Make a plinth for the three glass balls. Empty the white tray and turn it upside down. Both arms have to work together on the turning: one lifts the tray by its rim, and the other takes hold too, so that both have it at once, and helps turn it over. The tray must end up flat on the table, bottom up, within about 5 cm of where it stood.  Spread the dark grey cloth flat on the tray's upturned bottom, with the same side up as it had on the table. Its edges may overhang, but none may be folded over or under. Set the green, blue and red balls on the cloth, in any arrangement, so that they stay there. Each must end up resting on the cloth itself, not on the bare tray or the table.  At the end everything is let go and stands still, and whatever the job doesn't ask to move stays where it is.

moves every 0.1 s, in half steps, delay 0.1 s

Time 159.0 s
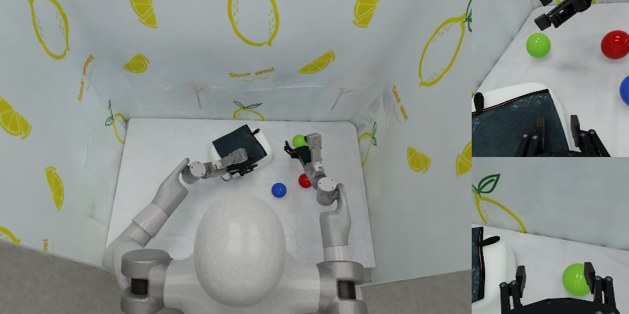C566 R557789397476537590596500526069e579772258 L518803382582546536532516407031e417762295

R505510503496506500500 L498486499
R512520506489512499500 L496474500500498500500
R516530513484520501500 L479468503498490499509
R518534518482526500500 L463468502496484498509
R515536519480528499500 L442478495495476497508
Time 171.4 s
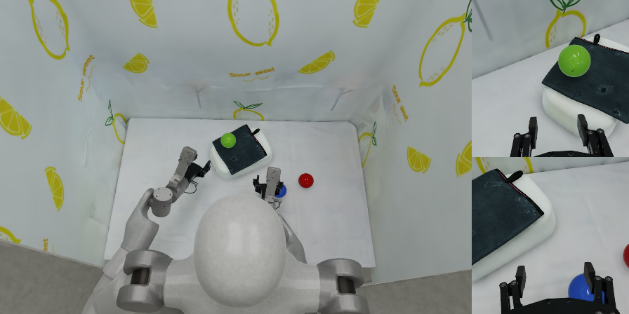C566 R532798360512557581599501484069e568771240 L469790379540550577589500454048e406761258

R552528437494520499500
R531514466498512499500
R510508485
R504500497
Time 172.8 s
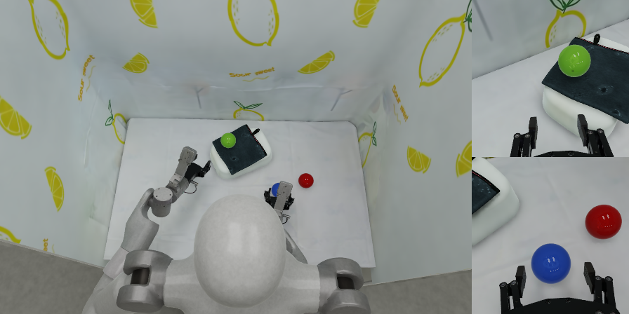C566 R541804350522559578596500473069e569768231 L469790379540550577589500454048e406761258

R505544530
R505544530
R504538527
R503528520
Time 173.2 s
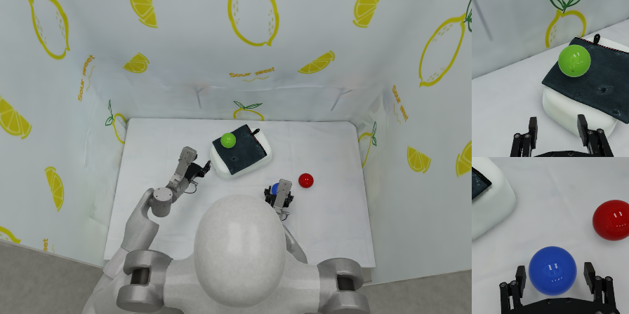C566 R542813355522559578596500473069e569769235 L469790379540550577589500454048e406761258

R504518515
R500508509499498502475
R498502504499498502475
R501500503500500500484
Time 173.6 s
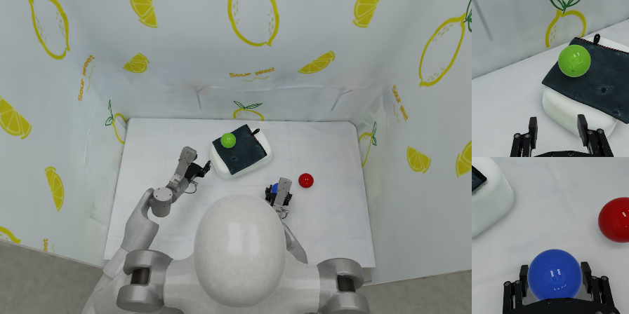C566 R542816357522559578596500473061e569770237 L469790379540550577589500454048e406761258

R501500503500500500486
R501498503500500500486
R499498502500500500486
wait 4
R495480511503498499490
R488460519503494499490
R481430533506490501490
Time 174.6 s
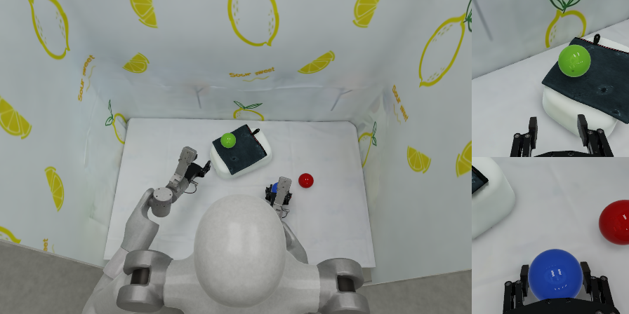C566 R542814358521559578597500474060e569771238 L469790379540550577589500454048e406761258

R477414540508488502490
R469416552509486500490
R462428562511482501490
R452448581513476502490
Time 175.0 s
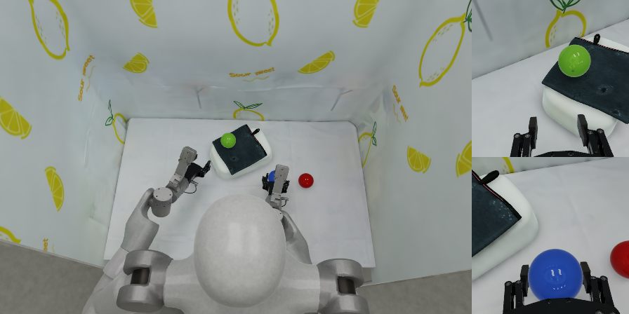C566 R536800366513556582599500484060e569772245 L469790379540550577589500454048e406761258

R449464593513474500490
R446478598514472498490
R444480602516470499490
R447484601515472496490
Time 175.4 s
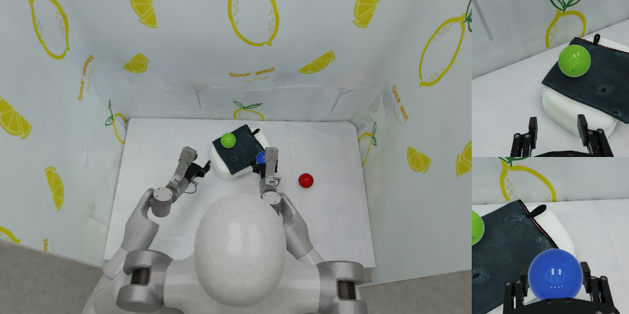C566 R524795384496549587600502504060e571774260 L469790379540550577589500454048e406761258

R450484598515474496490
R459496582512478499490
R473506567510484498490
R486518540505492498490
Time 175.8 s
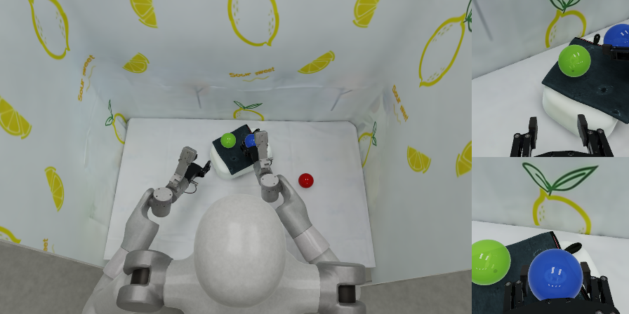C566 R515795401480542589598501522060e573772276 L469790379540550577589500454048e406761258

R495522522
R495518509
R496510503
R497504501500500500514
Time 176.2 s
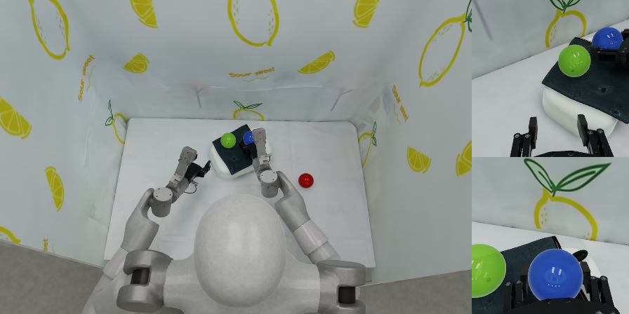C566 R514799406479541589597500523060e572771280 L469790379540550577589500454048e406761258

R498502499500500500511
R498502499500500500509
hold
R499504497
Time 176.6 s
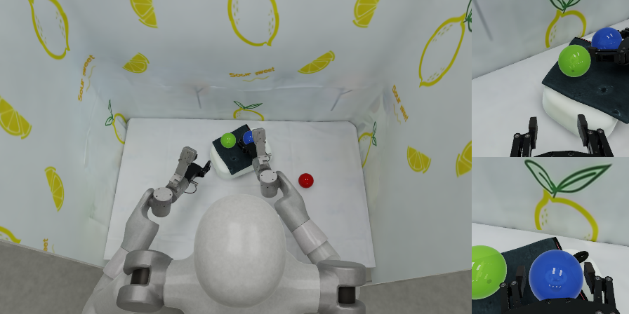C566 R513798406479540589597500523069e572771280 L469790379540550577589500454048e406761258

R499504497
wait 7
R503486490
R505472480
R513458466
R518452455
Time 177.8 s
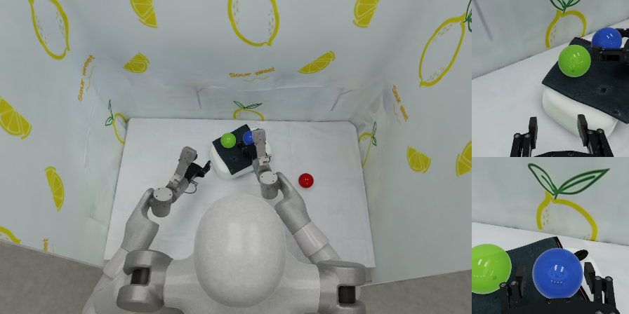C566 R514795403479541589597500524069e573771277 L469790379540550577589500454048e406761258

R539468446500508500500
R558486439499514502500
R575514431496520500500
R591528427496524500500
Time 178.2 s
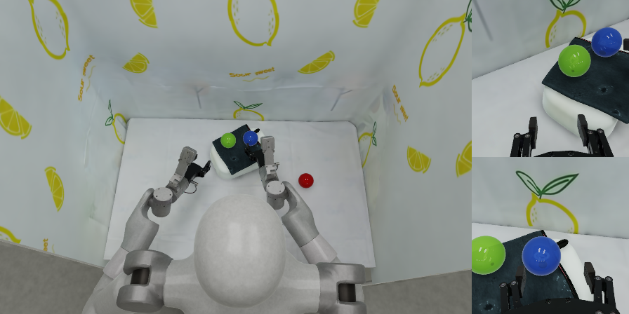C566 R523789392485540590599500516069e578772267 L469790379540550577589500454048e406761258

R597536423496526500500
R600540423494526499500
R598540422494526499500e508482403
R600538423496526500500e505478406
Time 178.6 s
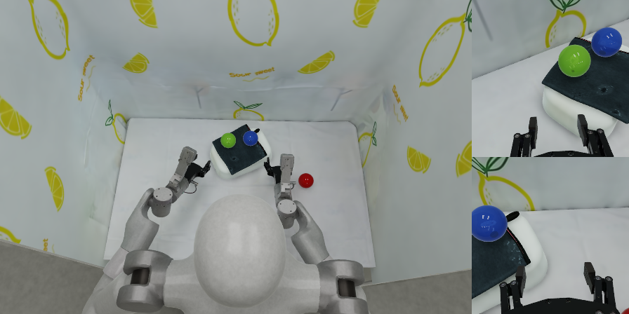C566 R542795378502542591600500498069e582770249 L469790379540550577589500454048e406761258

R596540421495528502500
R595538423494526499500
R576530438496520500500
R560524452496516500500
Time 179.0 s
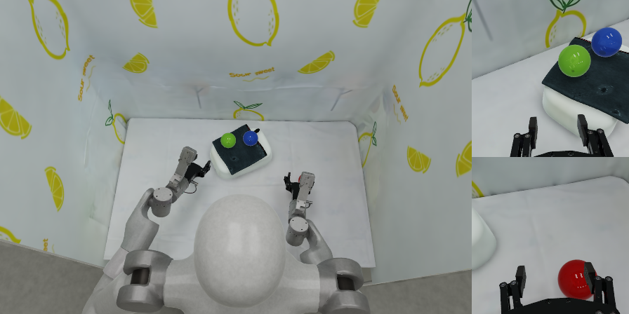C566 R561801364519544588598500479069e583765234 L469790379540550577589500454048e406761258

R531512473497508501500
R511502492
hold
hold
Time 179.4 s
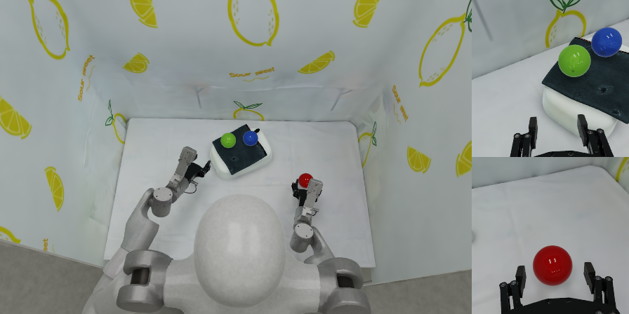C566 R567804359523546586596500474069e584763229 L469790379540550577589500454048e406761258

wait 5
R501512507
R504522515
R504534527
R503540533
R504538531
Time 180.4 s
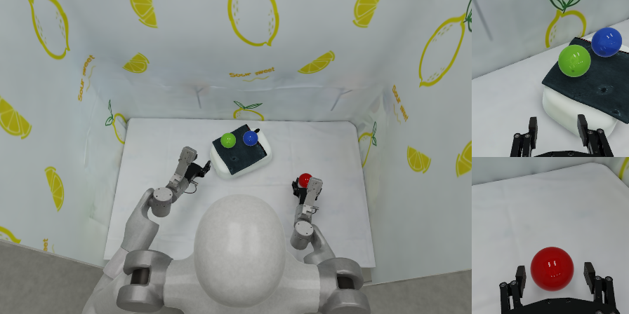C566 R568809362523546586597500474069e584764232 L469790379540550577589500454048e406761258

R505534530503502499500
R503524521
R500516513
R499506506500500500475
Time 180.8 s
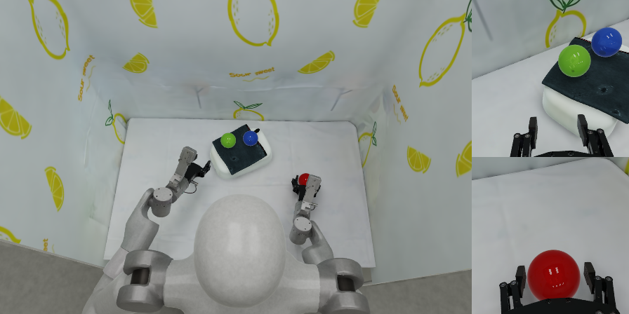C566 R569815367524545586596500473069e582767237 L469790379540550577589500454048e406761258

R498502504500500500475
R499500502500500500484
R499500502500500500486
R497500501500500500486
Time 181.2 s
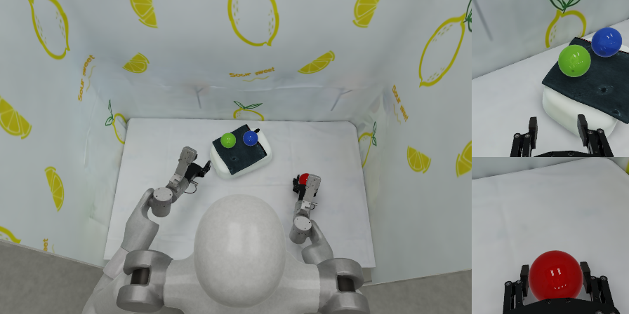C566 R569816368524545586596500473060e582767238 L469790379540550577589500454048e406761258

R497500501500500500486
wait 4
R487482504500498500490
R476462508500496500490
R459432515500494500490
R451414518500492500490
R436414524503490504490
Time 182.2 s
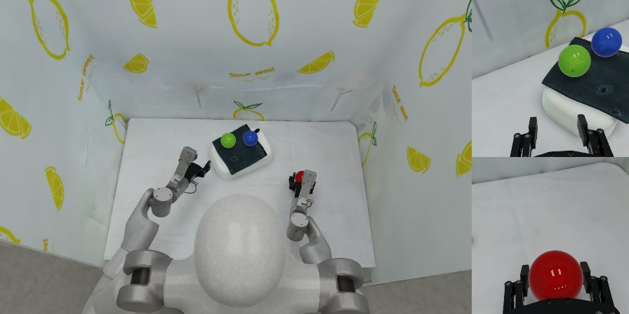C566 R563808369522547585597498476060e581768239 L469790379540550577589500454048e406761258

R430424527503490504490
R412446532501488503490
R400462534502488501490
R392476537499486502490e445522551
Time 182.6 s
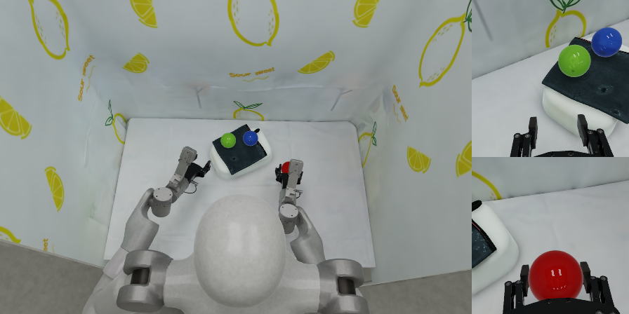C566 R547797373514548586599499484060e576771246 L469790379540550577589500454048e406761258

R389482538499484502490
R387482537499484502490
R387484537499484502490
R391482539499486502490
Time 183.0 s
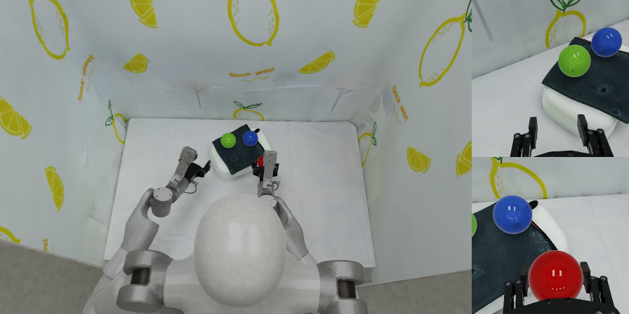C566 R524795380504551586600499496060e565774256 L469790379540550577589500454048e406761258

R393484538499486502490
R413496535501488503490e477498563
R435508532502490501490e493494557
R471516526
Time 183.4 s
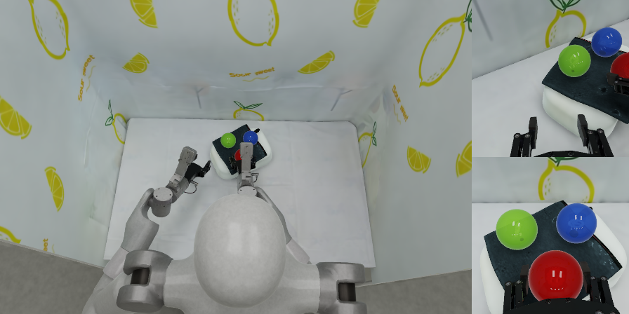C566 R504795386495552585600501506060e558775267 L469790379540550577589500454048e406761258

R491518518
R498516508
R500510504e519496521
R499506502500500500514e520496519
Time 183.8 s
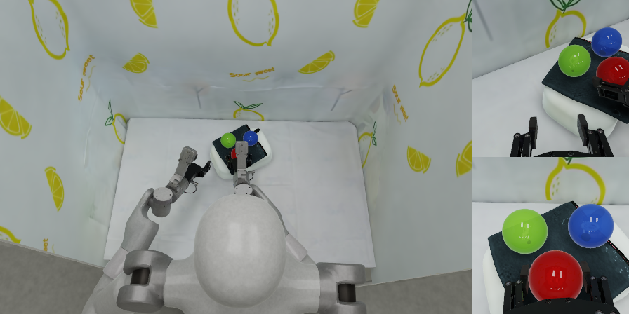C566 R502799389494551586600500507060e558774271 L469790379540550577589500454048e406761258

R504504502499500497511
R504504500498500499509
hold
hold
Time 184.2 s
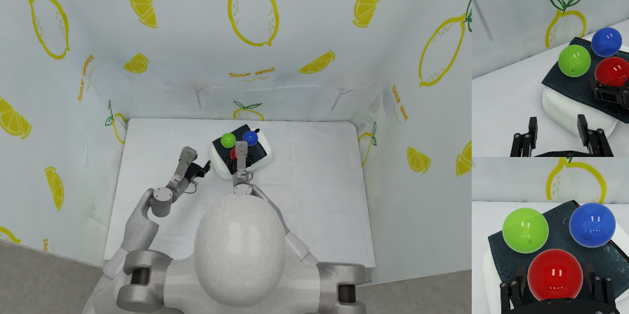C566 R502799389494552585600500507069e560774273 L469790379540550577589500454048e406761258

hold
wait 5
R501486489
R501472480
R502460465
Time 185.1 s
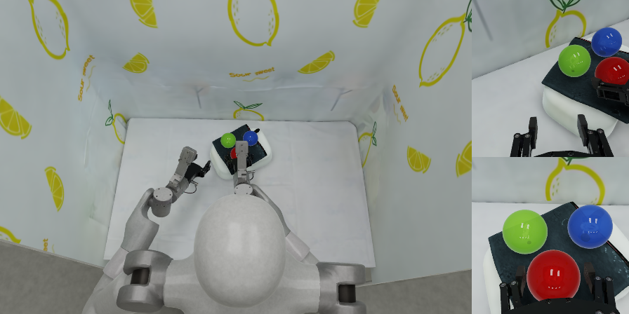C566 R502797388494552585600500507069e560774273 L469790379540550577589500454048e406761258

R502452456
R500446451e514502485
R498446450e514500489
R501454462
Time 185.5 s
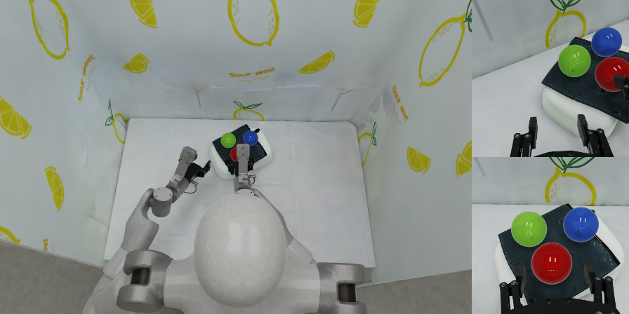C566 R503787379494552585600500506069e561774269 L469790379540550577589500454048e406761258

R497466470
R498484481
R497496492
R497502496
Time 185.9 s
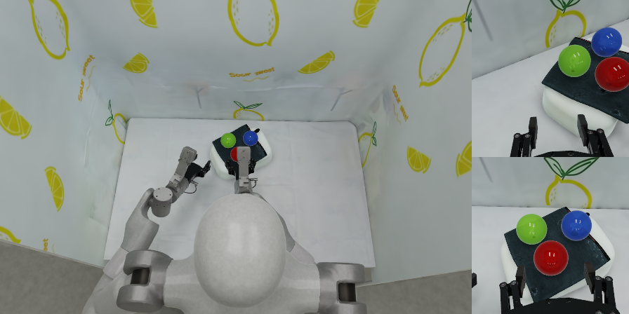C566 R503780375494551586600500507069e562775267 L469790379540550577589500454048e406761258

R499502497
R499502497
R499502497
R498502499
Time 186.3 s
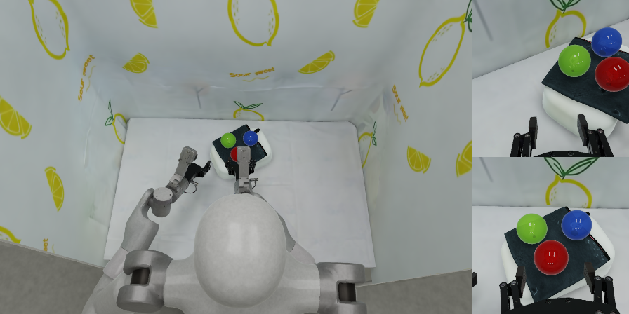C566 R503780375494552585600500507069e562775267 L469790379540550577589500454048e406761258

hold
hold
hold
hold
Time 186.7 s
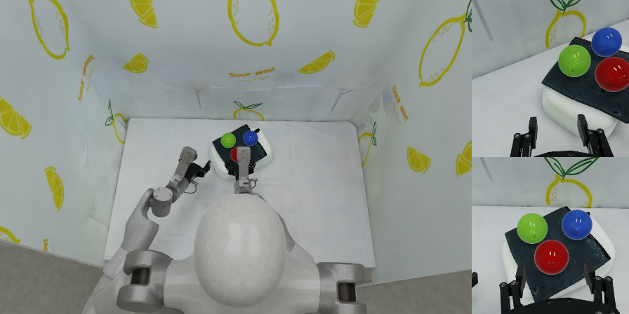C566 R503780375494552585600500507069e562775267 L469790379540550577589500454048e406761258

hold
hold
hold
hold
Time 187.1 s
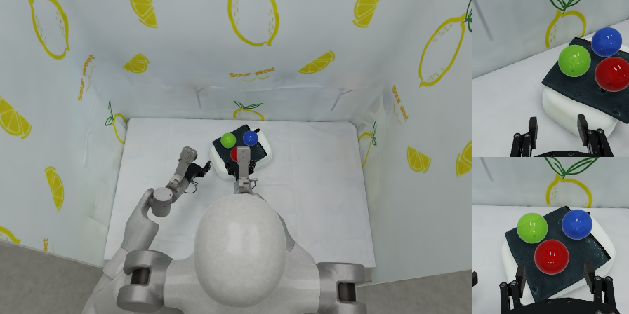C566 R503780375494552585600500507069e562775267 L469790379540550577589500454048e406761258

done
